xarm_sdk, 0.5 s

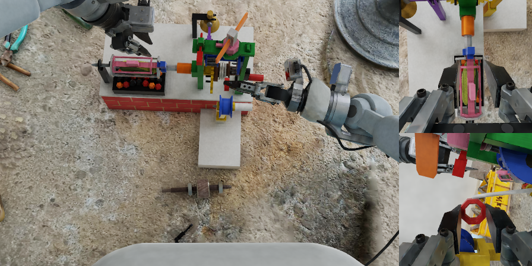R 446 -52 321, 23 97 3, 30 -4 -95, 27. L 527 118 323, 0 -40 -92, -100 5 -2, 27. Camera 104 12 1201, 26 0 -97, -1 -100 0
right.set_servo_cartesian([446.1, -52.3, 320.6, -88.3, -17.4, -13.9])
right.set_gripper_position(223)
left.set_servo_cartesian([527.0, 117.7, 323.5, -178.8, -23.3, -93.3])
left.set_gripper_position(227)

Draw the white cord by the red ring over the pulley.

right.set_servo_cartesian([448.4, -50.3, 331.9, -87.3, -17.7, -14.4])
right.set_gripper_position(0)
left.set_servo_cartesian([527.0, 117.6, 323.5, -178.9, -23.3, -93.2])
left.set_gripper_position(235)
